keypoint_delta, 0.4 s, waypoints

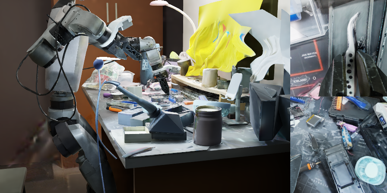R -41 74 1074, 66 59 47, 57 2 -82, 82. L 91 256 1503, 34 94 1, 4 -1 -100, 9. Camera 273, 0 18 98, 100 1 0

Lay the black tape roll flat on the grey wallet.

R500500500 L500500500501500485499500515
